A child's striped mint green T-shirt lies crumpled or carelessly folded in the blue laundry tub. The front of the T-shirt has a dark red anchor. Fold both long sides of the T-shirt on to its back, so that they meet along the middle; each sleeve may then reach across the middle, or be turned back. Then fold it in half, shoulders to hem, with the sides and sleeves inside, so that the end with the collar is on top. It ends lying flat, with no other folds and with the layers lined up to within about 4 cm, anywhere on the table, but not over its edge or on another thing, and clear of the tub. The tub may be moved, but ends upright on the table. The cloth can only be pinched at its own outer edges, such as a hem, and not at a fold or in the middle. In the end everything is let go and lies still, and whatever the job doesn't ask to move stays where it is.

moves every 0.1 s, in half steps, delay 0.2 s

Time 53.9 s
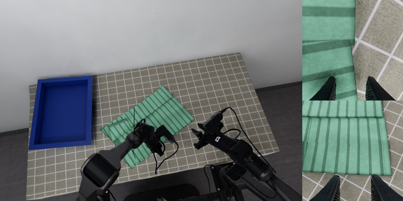C569 R550719305454570554576500565028 L509759291520597489558479421027

L500502500500500500473
L500502500500500500473
L500502502500500500486
L500500500500500500488
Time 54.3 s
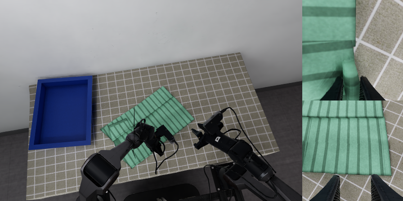C569 R550719305454570554576500565028 L509759291519597489558479421013

L500500500500500500488
L500500500500500500488
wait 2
L497480504
L495462505
L491434515
L486410520
L475400532
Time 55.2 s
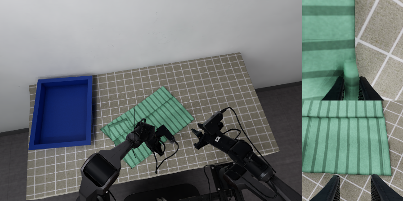C569 R550719305454570554576500565028 L509757291519597487557479420012

L466402540503498496490
L456416550505498497490
L448430557509498498490
L459452541509500498490
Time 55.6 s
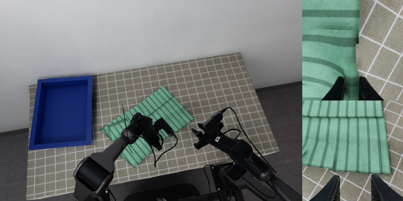C569 R550719305454570554576500565028 L505743297521597488558478422012

L456466547509500498490
L451474552509500496490
L459478545509500496490
L461494541505500495490
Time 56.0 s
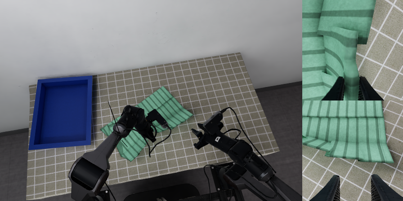C569 R550719305454570554576500565028 L499738305522597492559480421012

L468506537
L473510534
L478510530499500496490
L486504520
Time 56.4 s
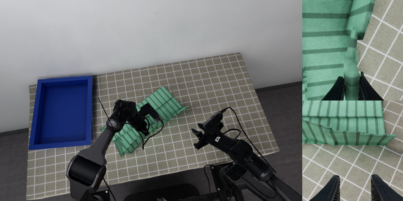C569 R550719305454570554576500565028 L493739311523597494558481421012

L491504515
L494504511499500496490
L493506513497500495490
L493506513
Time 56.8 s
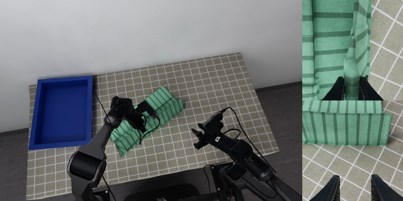C569 R550719305454570554576500565028 L491741314524597493558480421012

L493506513
L494504511497500495490
L495502507
L497498506
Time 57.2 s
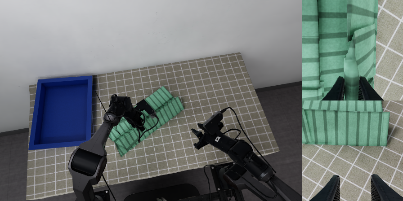C569 R550719305454570554576500565028 L489743316525596491558478422012

L498496502
L500496500
L500496500
L500496500
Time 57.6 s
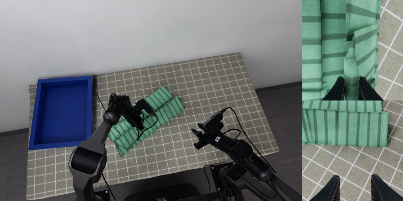C569 R550719305454570554576500565028 L489744316526596491558477422012

L500496500
hold
hold
hold
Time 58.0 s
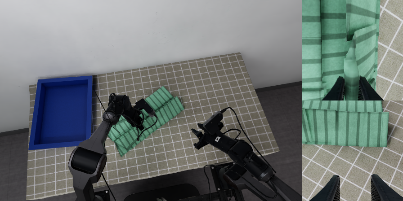C569 R550719305454570554576500565028 L489743316526596490558476422012

R500500500500500500495 L500498502500500500517
R500500500498500500495 L500498502500500500517
L500498500500500500513
hold
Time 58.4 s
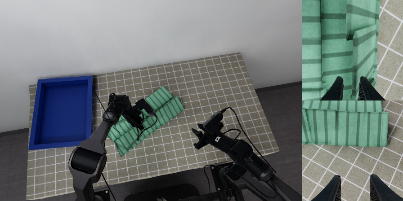C569 R550719305454570554576500565024 L489743316527596491558476422026

hold
hold
hold
L498510502
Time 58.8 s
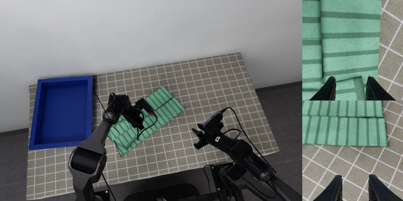C569 R550719305454570554576500565024 L489743316527596491558476422027

L495520503
L490526510
L484530517502498500500
R488490508498500500500 L484498509508496500500
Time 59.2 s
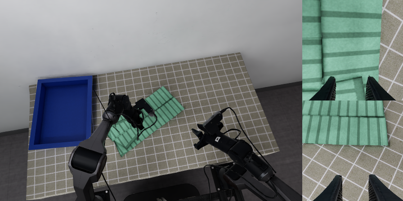C569 R550719304453570554576500565024 L489744316526596489557475422027

R475484513496498499500 L487462502514494501500
R455474522492496500500 L496438479520490502500
R440474527488494500500 L503424464526488503500
R435474528486494499500 L502428456526486505500
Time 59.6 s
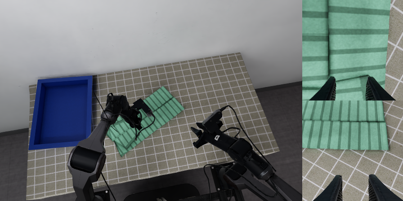C569 R547715306452570553576502566024 L487742316527596494559478422027

R428478527484494499500 L504438448528486503500
R424484526482494499500 L501444443530484502500
R420486525482494499500 L500448439533484498500
R442496517486496499500 L499462461525488499500
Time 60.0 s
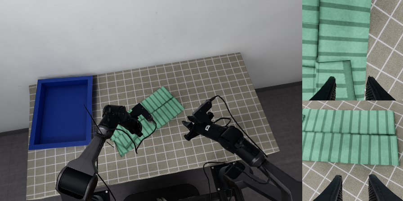C569 R536710312451574546573506568024 L487731307525596508565489425027

R440498515486496499500 L495468462525488497500
R432502515486496497500 L492470456526488493500
R417502519484494497500 L491466441531488490500
R439504511486496497500 L495472460524490492500
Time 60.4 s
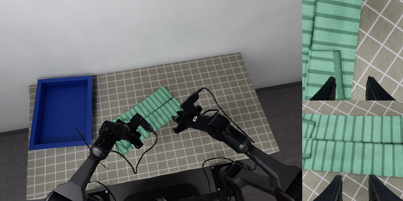C569 R525709316451578539571510570024 L487726298526594521569497428027

R439510509486496497500 L493476464524490490500
R431516509486494497500 L490480459525490487500
R416518512484494497500 L488480449530490483500
R438516506488496498500 L492484466523494486500
